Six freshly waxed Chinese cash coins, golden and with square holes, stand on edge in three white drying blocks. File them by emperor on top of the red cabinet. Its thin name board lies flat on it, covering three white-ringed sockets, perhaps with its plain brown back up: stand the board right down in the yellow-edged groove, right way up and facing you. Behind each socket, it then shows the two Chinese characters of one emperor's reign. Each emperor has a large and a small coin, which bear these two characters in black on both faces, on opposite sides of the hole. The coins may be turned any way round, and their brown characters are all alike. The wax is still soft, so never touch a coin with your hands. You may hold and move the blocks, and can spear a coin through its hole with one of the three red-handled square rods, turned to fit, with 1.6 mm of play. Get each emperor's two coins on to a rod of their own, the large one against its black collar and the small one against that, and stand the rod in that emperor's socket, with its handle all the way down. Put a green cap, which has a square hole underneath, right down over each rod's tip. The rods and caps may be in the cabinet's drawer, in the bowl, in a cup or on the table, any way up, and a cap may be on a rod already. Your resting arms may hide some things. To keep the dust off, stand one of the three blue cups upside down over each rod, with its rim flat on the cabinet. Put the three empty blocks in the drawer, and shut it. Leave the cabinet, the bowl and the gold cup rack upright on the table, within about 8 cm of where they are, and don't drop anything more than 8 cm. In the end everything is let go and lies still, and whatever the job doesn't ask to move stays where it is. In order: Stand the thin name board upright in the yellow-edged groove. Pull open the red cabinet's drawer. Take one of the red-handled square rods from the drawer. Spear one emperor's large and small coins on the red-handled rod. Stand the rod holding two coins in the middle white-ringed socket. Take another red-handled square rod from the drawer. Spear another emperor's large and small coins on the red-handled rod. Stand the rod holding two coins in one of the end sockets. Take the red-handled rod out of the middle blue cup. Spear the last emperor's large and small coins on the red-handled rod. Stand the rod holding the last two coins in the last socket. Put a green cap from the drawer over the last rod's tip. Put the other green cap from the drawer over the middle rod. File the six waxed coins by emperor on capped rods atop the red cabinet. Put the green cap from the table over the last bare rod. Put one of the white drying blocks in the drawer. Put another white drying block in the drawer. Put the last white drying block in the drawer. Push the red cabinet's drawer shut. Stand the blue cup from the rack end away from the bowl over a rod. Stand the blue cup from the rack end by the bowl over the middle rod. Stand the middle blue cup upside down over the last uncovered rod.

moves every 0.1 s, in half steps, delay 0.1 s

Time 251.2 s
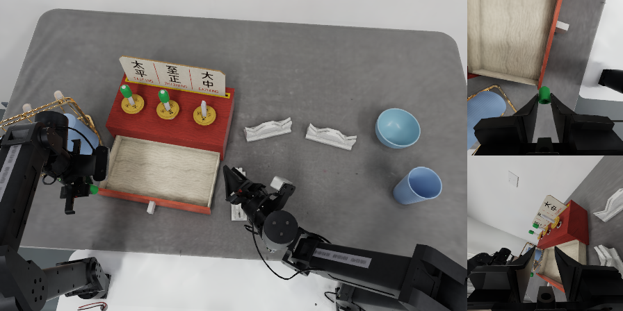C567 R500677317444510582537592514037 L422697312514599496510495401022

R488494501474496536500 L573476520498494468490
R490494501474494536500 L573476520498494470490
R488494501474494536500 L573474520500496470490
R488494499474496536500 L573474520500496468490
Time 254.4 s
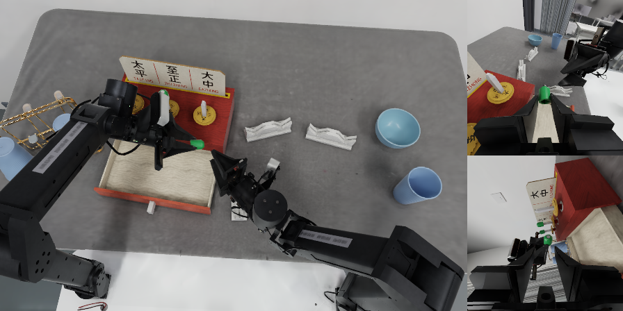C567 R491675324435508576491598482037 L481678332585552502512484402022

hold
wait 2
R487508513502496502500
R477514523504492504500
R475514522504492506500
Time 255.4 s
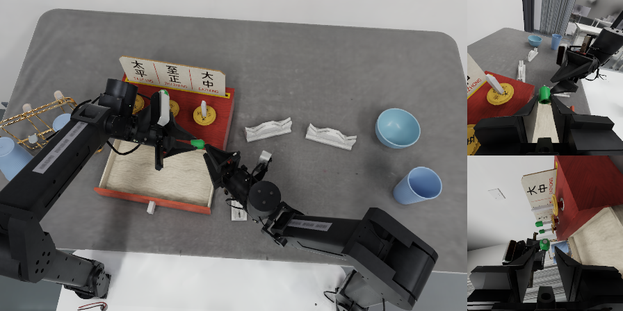C567 R486678329432504573488598484037 L482678332586552502512484402022

R487504511
R489504511
R494504508
R494506506
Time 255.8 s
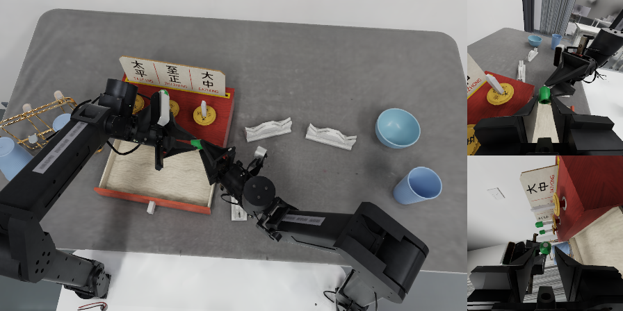C567 R484678331432504573488598484037 L482678332586552502512484402022

R492506507
R494504508
R498506504498500500469
R500506500498500500469
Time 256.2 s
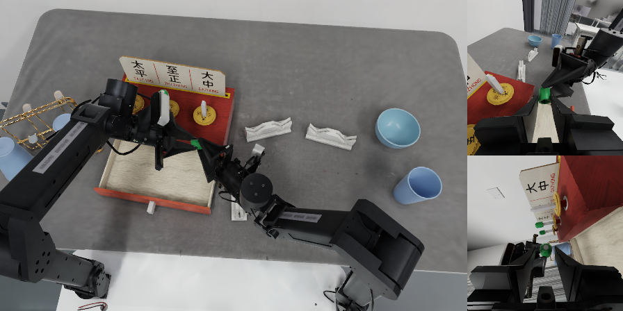C567 R483678332432503573488598484025 L482678332586552502512484402022

R500506500498500500482
R500504500498500500486
R500504500498500500486
R500504500498500500486
R500504500
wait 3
L500500500500500500518
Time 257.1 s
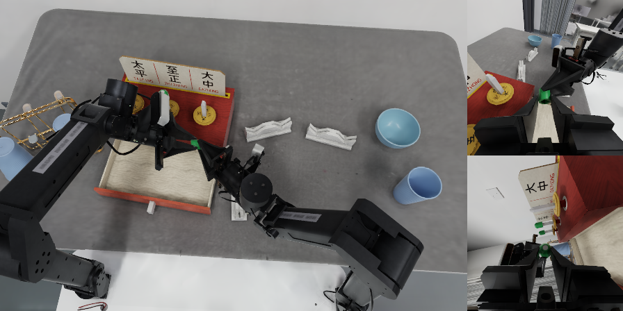C567 R483678332432504573488598484022 L482678332585552502512484402022

L500500500500500500518
L500500500500500500513
R500496498
R500496500
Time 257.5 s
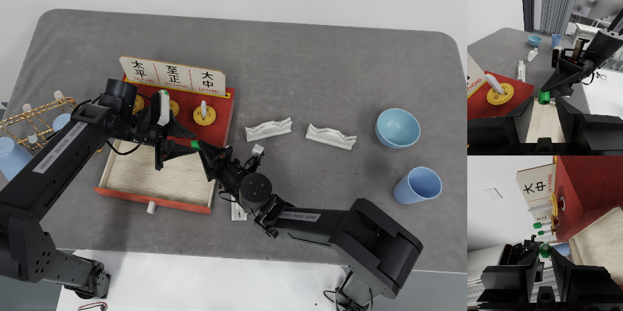C567 R483679332432505573488598482022 L482678332586552501512484402038

R500496500
R500496500
R500496500
hold
L478488501
L456474499
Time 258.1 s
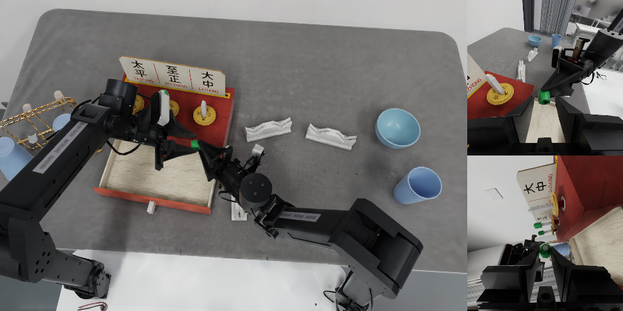C567 R483678332432505573488598483022 L481678332585552501512483402038

R500492508503500484490 L444470499
R501486516504502466490 L444474495
R501486522505502456490 L446494493
R503498522503502452490 L450514493
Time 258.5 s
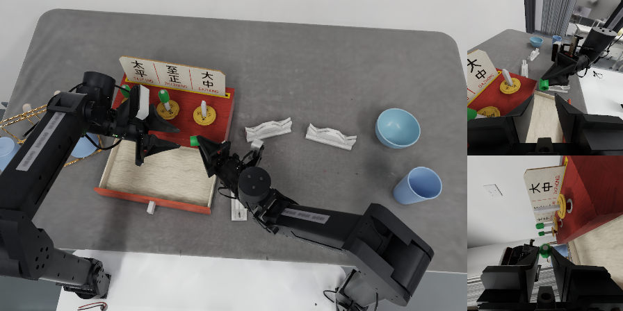C567 R482674335433511573502599486022 L470673333586552502512484402038

R505504522501502452490 L452534495
R507500522501504452490 L454542497
R507498522503504452490 L454548495
R507496522503504452490 L456548495
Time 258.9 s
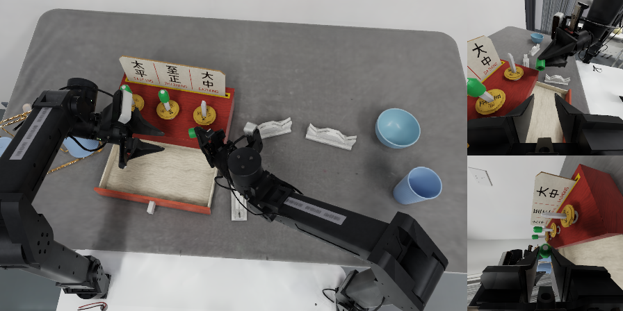C567 R482672339439528574529595488022 L461680333585552502512484402038

R507496520503504452490 L474530494
R507496520503504450490 L490512495
R507500518501504450490 L500502494
R509500521501504450490 L500502494
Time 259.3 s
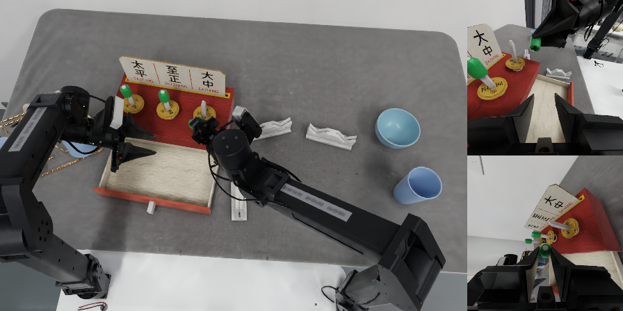C567 R482669343450541576554583490022 L457683333586552502512485402038

R509498521503504452490 L500502496
R511498521503504452490 L500502496
R509496519503504452490 L500500496
R511494519503504450490
